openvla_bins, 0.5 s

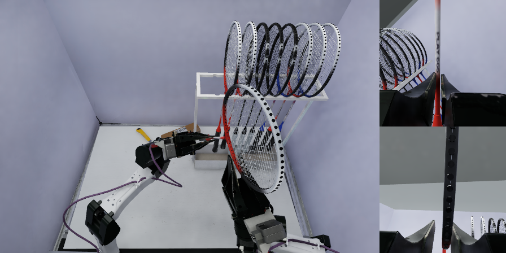R 102 76 491, -16 -86 -49, 97 -24 9, 19. L 67 37 689, 81 -18 -55, 19 98 -3, 7. Camera 1129, 2 -62 -78

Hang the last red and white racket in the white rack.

128 127 129 127 127 128 0 128 128 127 128 128 128 0
